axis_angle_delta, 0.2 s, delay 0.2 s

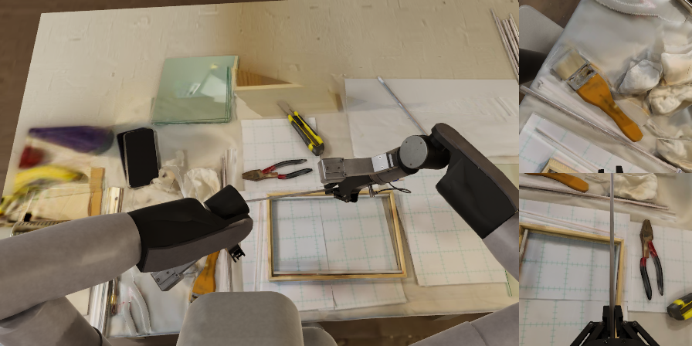R 401 -179 128, 12 54 -84, 98 5 17, 5. L 286 53 105, 10 2 -99, 81 58 9, 14. Camera 8 -13 1038, 44 -1 -90, -5 -100 -1

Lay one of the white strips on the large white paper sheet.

right position: 5.1 -3.2 -1.3; rotation: 0.22 0.08 -0.97 12.3; gripper: 0.0
left position: 0.2 0.4 -1.1; rotation: -0.25 0.16 0.95 9.1; gripper: 1.4
